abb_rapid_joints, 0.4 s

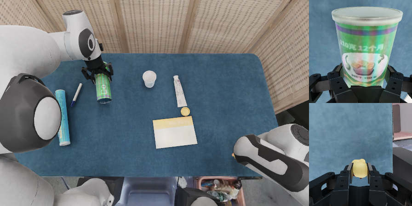R joints -8 -8 -18 -168 -6 152 24, 272 -377 69, -13 6 -99, -99 0 13, 23. L joints 10 23 0 -114 -5 118 -52, 521 320 112, -30 -14 -94, 34 -94 3, 65. Camera 170 14 861, 34 4 -94, 15 -99 2
T_ROB_R: MoveAbsJ [-7.7,-8.0,-18.5,-167.6,-5.6,151.9,24.2], vmax, fine, tool0;
T_ROB_R: g_MoveTo 23.2;
T_ROB_L: MoveAbsJ [9.9,22.9,-0.3,-113.9,-5.4,118.2,-51.7], vmax, fine, tool0;
T_ROB_L: g_MoveTo 64.9;

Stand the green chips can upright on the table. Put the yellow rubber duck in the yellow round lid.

T_ROB_R: MoveAbsJ [-3.6,-14.6,-13.3,-166.8,-4.1,146.5,32.2], vmax, fine, tool0;
T_ROB_R: g_MoveTo 0.0;
T_ROB_L: MoveAbsJ [13.2,6.0,-3.8,-130.9,-16.5,125.9,-27.6], vmax, fine, tool0;
T_ROB_L: g_MoveTo 24.8;
